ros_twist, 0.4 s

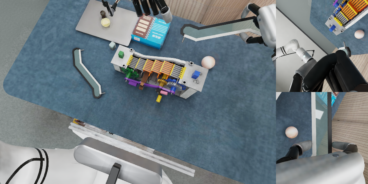R 546 -208 333, 42 39 -82, 70 44 56, 41, tips 2 94 128, -7 130 147, -14 81 85, -30 80 74, -46 82 66. L 437 15 399, -16 -85 -51, 73 25 -63, 26, tips 8 96 122, 27 120 144, 22 86 74, 40 82 70, 57 84 62. Camera 138 -5 751, 24 8 -97, 33 -94 1

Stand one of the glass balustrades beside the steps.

right_twist: {linear: {x: -0.065, y: 0.090, z: 0.023}, angular: {x: -0.04, y: -0.16, z: 0.20}}
right_gripper: {position: 0.000}
right_thumb: {thumb_x: 0.000, thumb_y: 0.000, thumb_z: 0.000}
right_index: {index_x: 0.000, index_y: 0.000, index_z: 0.000}
right_middle: {middle_x: 0.000, middle_y: 0.000, middle_z: 0.000}
right_ring: {ring_x: 0.000, ring_y: 0.000, ring_z: 0.000}
right_little: {little_x: 0.000, little_y: 0.000, little_z: 0.000}
left_twist: {linear: {x: 0.000, y: 0.000, z: 0.000}, angular: {x: 0.00, y: 0.00, z: 0.00}}
left_gripper: {position: 0.024}
left_thumb: {thumb_x: 0.000, thumb_y: 0.000, thumb_z: 0.000}
left_index: {index_x: 0.000, index_y: 0.000, index_z: 0.000}
left_middle: {middle_x: 0.000, middle_y: 0.000, middle_z: 0.000}
left_ring: {ring_x: 0.000, ring_y: 0.000, ring_z: 0.000}
left_little: {little_x: 0.000, little_y: 0.000, little_z: 0.000}
